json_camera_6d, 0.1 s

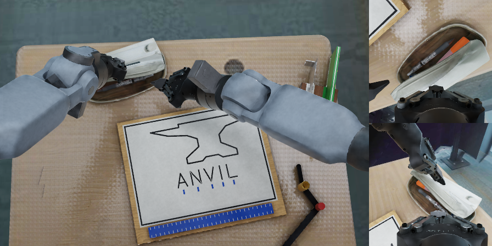R -73 -92 1328, -66 -13 74, 44 -86 25, 0. L -148 -146 1351, 24 -22 95, -90 -43 12, 0. Camera 1324, 0 -29 -96
{"right": {"position": [-0.073, -0.092, 1.328], "rotation": [-0.600, -0.495, -0.628, 0.445, -0.859, 0.252], "gripper": 0.000}, "left": {"position": [-0.148, -0.146, 1.351], "rotation": [-0.378, 0.877, 0.296, -0.895, -0.428, 0.125], "gripper": 0.000}}

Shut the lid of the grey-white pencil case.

{"right": {"position": [-0.074, -0.094, 1.324], "rotation": [-0.597, -0.494, -0.632, 0.446, -0.859, 0.251], "gripper": 0.000}, "left": {"position": [-0.149, -0.132, 1.360], "rotation": [-0.380, 0.879, 0.290, -0.895, -0.428, 0.126], "gripper": 0.000}}
